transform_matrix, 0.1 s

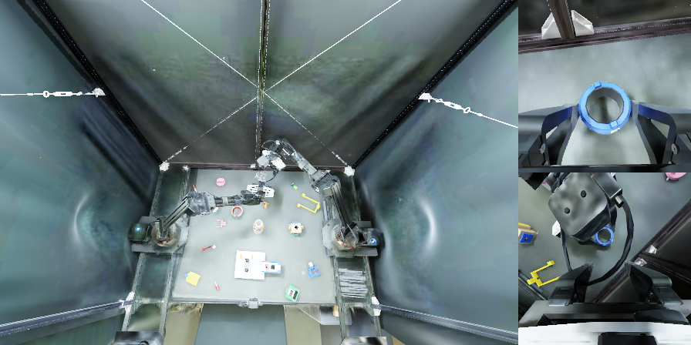R 355 -73 135, -32 21 -92, 76 64 -12, 63. L 292 -33 36, 66 -16 -74, -19 -98 4, 54. Camera -196 16 1252, 43 -2 -90, 1 -100 3
right matrix: -0.565 0.759 -0.324 0.355 0.740 0.640 0.209 -0.073 0.366 -0.122 -0.923 0.135; gripper: 0.063
left matrix: 0.729 -0.188 0.658 0.292 -0.112 -0.981 -0.156 -0.033 0.675 0.040 -0.736 0.036; gripper: 0.054

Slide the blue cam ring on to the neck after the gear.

right matrix: -0.591 0.766 -0.252 0.348 0.743 0.639 0.199 -0.072 0.314 -0.070 -0.947 0.168; gripper: 0.064
left matrix: 0.781 -0.153 0.606 0.264 -0.050 -0.982 -0.182 -0.031 0.623 0.112 -0.774 0.059; gripper: 0.042
